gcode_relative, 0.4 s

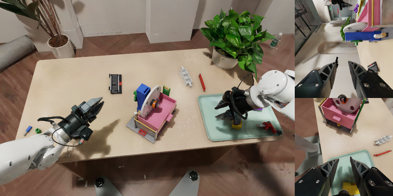R 432 -290 134, 16 41 -90, 97 -22 7, 30. L 465 178 202, 71 -70 0, 1 1 -100, 27. Camera 83 16 816, 53 -2 -85, -5 -100 0

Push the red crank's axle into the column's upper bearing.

T1 G91 G1 X-3.0 Y-51.4 Z-6.3 A-9.6 B4.4 C3.8 S29.4
T2 G91 G1 X-0.2 Y0.3 Z-0.2 A0.0 B0.0 C0.0 S28.5
